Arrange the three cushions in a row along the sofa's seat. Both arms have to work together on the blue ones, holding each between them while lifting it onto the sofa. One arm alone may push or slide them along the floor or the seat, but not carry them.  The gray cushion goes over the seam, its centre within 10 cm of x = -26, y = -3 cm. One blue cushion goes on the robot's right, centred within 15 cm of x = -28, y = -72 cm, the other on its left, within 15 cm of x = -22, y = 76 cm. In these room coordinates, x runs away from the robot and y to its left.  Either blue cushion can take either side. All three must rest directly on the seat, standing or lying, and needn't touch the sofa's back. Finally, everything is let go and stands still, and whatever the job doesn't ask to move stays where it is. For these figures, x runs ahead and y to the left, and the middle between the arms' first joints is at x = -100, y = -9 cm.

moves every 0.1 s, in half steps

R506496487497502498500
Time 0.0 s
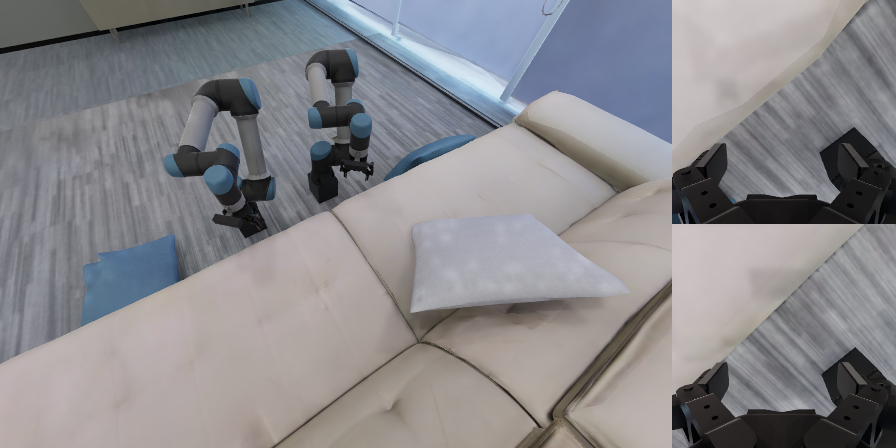C557 R414703376501600505402500522085 L523703440501600505402500517085

R513492475494502498500
R530482440486506495500
R545474412480508491500
R569462375470512487500
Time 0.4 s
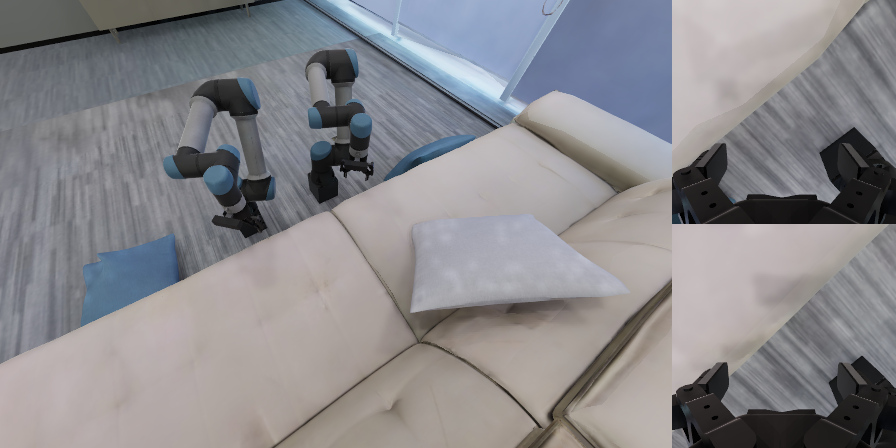C557 R417701370503600499403503523085 L523703440501600505402500517085

R586452346464514482500
R604444328460514477500
R616440320460516474500
R628436318459514471500
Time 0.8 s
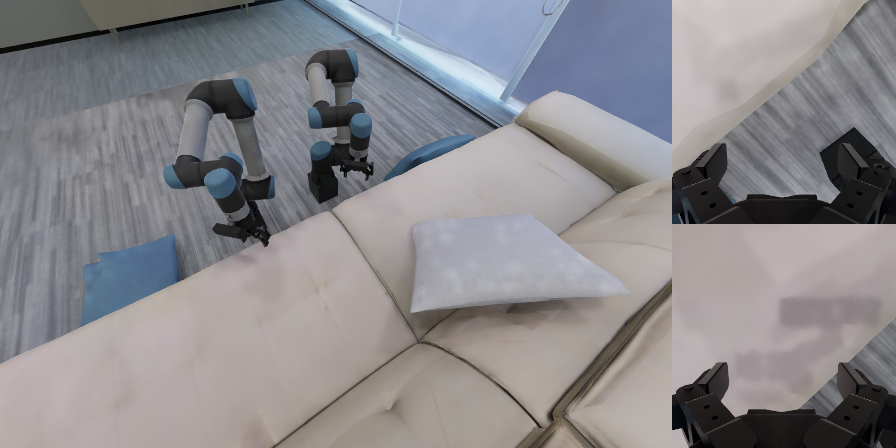C557 R428694350511598483405515528085 L523703440501600505402500517085

R635436321459514468500
R645434328460514467500
R652434333460512462500
R660432341462510461500
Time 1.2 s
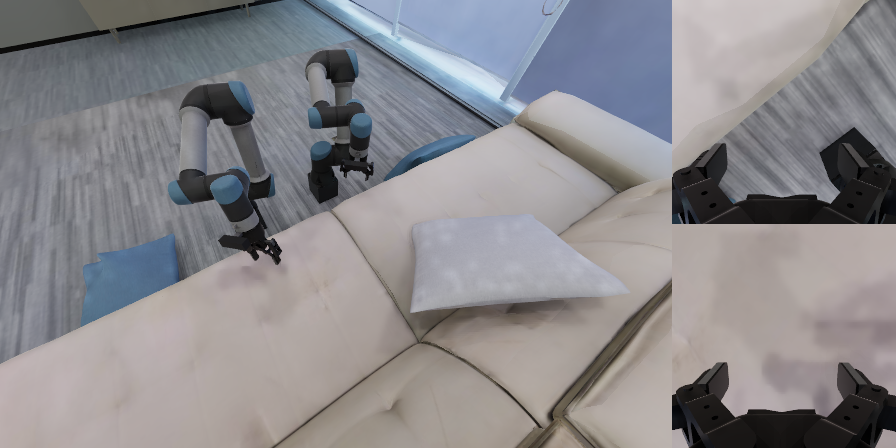C557 R445686329522591466410533529085 L523703440501600505402500517085

R666432348463508459500
R675432359463506455500
R682432366465506453500
R690434379465504449500
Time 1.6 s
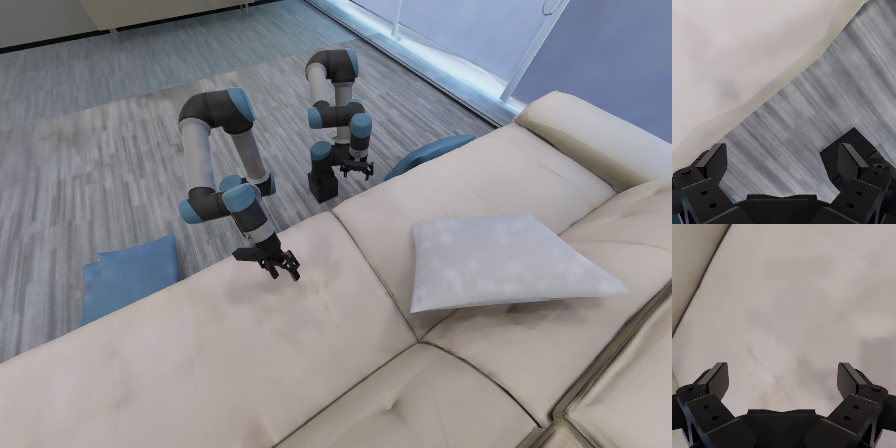C557 R465678311536579451419553525085 L523703440501600505402500517085

R696436388467502445500
R704438404469498444500
R711440416471494440500
R719444436470490438500
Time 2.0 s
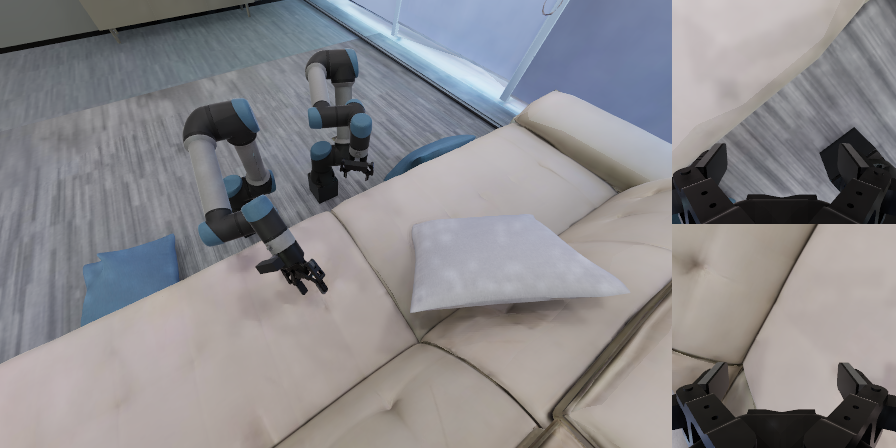C557 R489669298553561441434573516085 L523703440501600505402500517085

R723448454473488434500
R726458478475484431500
R729464497476480430500
R713474517478478433500
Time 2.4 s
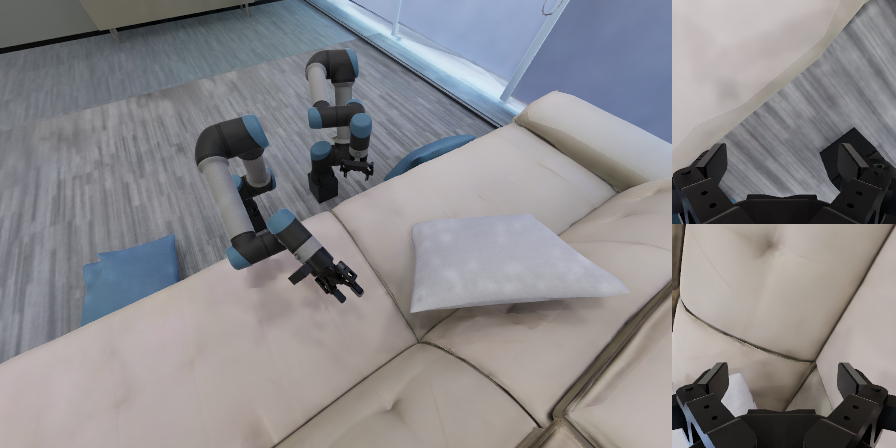C557 R516663293570537439456590504085 L523703440501600505402500517085

R698484531480476437500
R657492534487480449500
R621498533490482461500
R579504526494488474500
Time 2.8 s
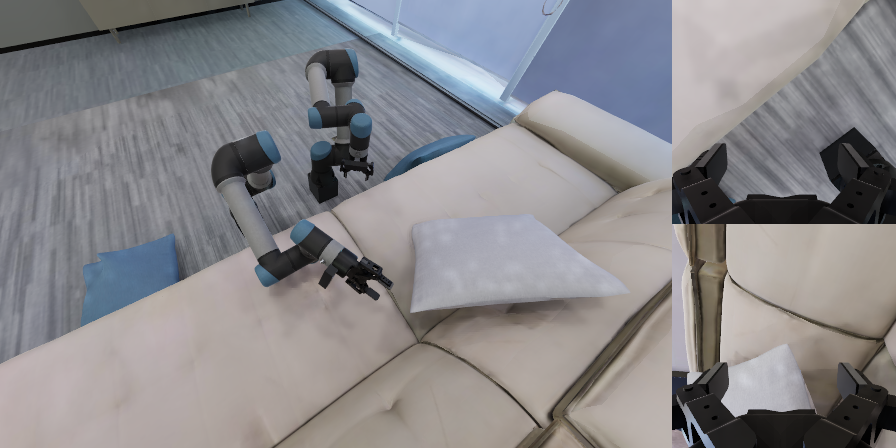C557 R536661297581515444478597494085 L523703440501600505402500517085

R546506518498492486500
R526506511499496492500
R514506505
R508506503
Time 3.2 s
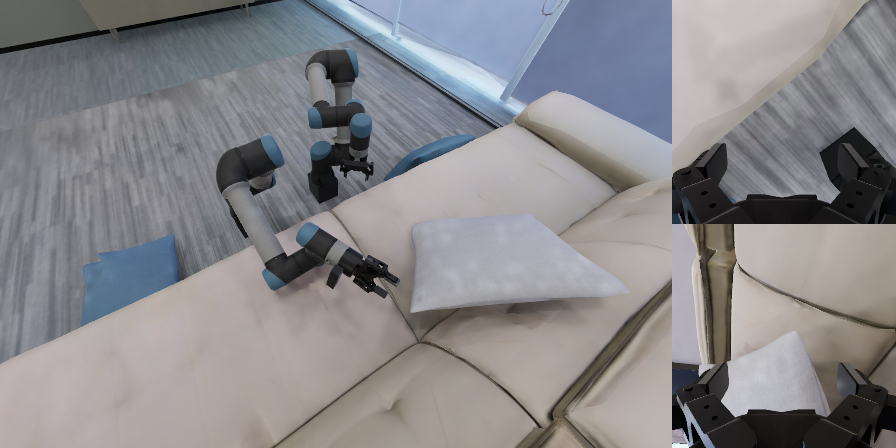C557 R540661298583510445483598493085 L523703440501600505402500517085

R504506501
R504506501
R502504501
hold
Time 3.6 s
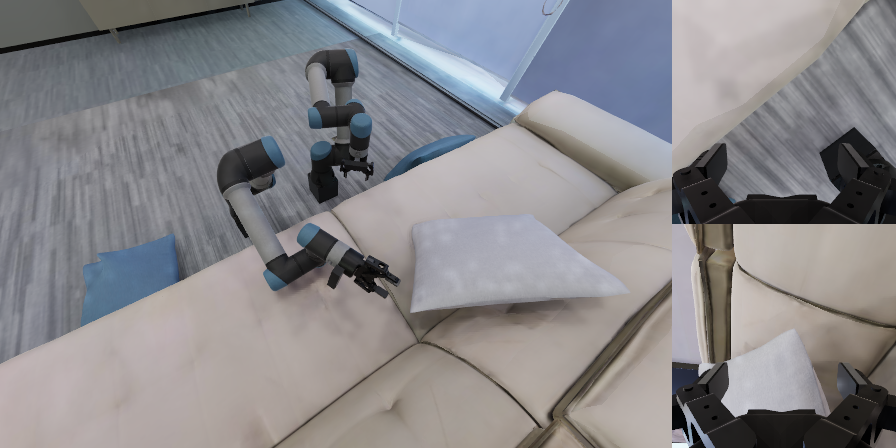C557 R540661299583510445483598493085 L523703440501600505402500517085

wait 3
R505502496
R512502494
R530506482
R547508475
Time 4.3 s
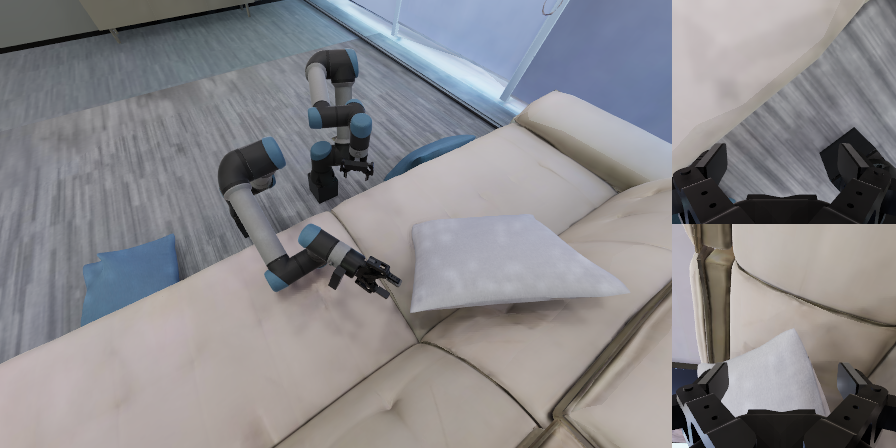C557 R542662298583510446483598493085 L523703440501600505402500517085

R567510464
R583514455
R591514451
R594516449
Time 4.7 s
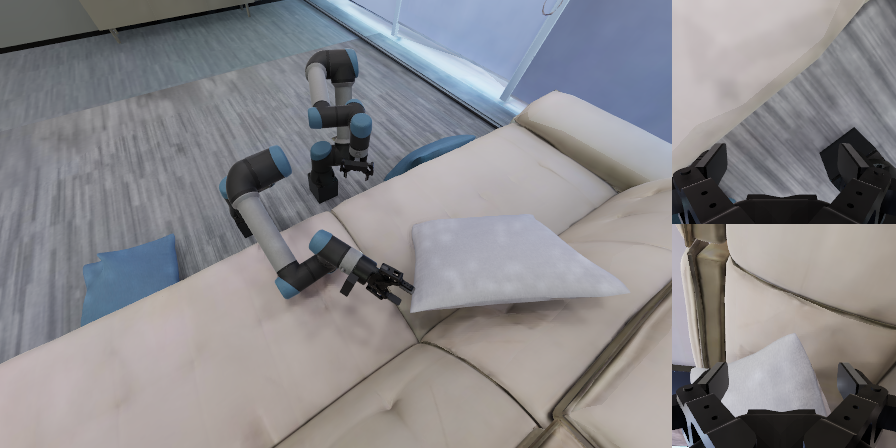C557 R551663293583510446483598493085 L523703440501600505402500517085

R583514455499500502500
R572512463
R551508472
R534506483
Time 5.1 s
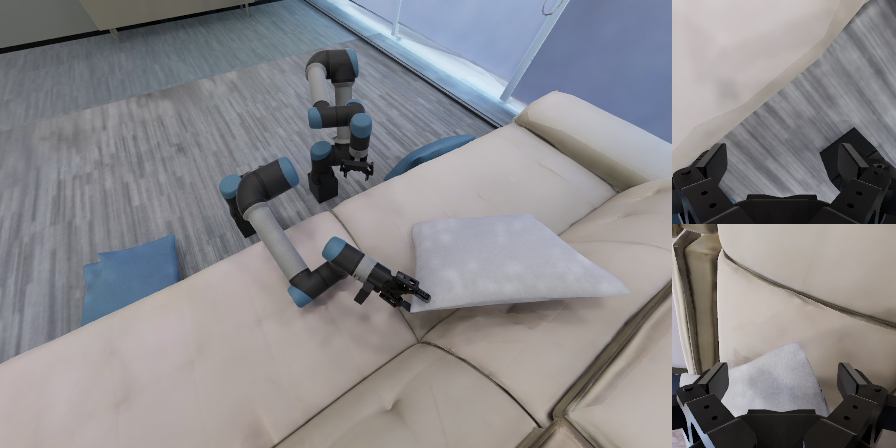C557 R560665288583510446483598492085 L523703440501600505402500517085

R520504489500500500460
R510502492500500500460
R505502496500500500460
hold
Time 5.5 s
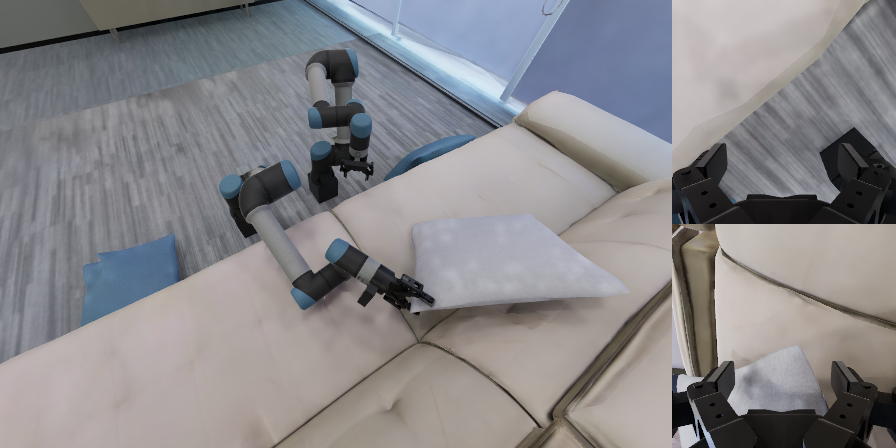C557 R562665287583510446483598492069 L523703440501600505402500517085

R501500498500500500460
R500500500500500500460
R499498502500500500460
R499500502500500500460
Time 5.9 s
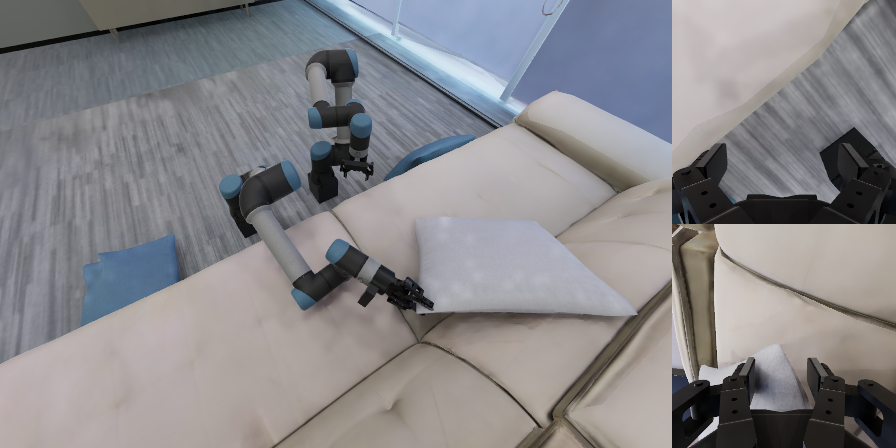C557 R562665287583510446483598492037 L523703440501600505402500517085

R499500502500500500460
R499500502500500500466
R499500502500500500466
R499500502500500500466
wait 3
